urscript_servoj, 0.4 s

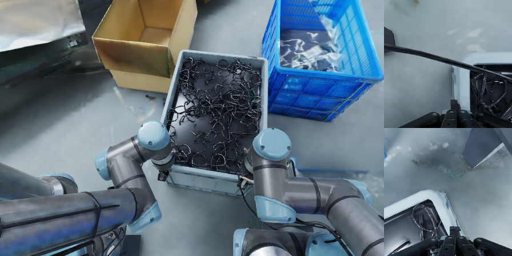R joints 88 -112 156 -134 -90 -57, 231 -182 391, 0 0 -100, -82 57 0, 0. L joints 30 -87 147 -149 -90 40, 270 98 352, -1 0 -100, 99 -17 -1, 0. Camera 52 -19 1126, 45 3 -89, 1 -100 -3
servoj([1.5354, -1.9498, 2.7147, -2.3391, -1.5737, -1.0033]) # right
rq_move(255) # right
servoj([0.5230, -1.5257, 2.5665, -2.6041, -1.5759, 0.6905]) # left
rq_move(255) # left

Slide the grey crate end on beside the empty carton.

servoj([1.5799, -1.9443, 2.7175, -2.3477, -1.5733, -1.0943]) # right
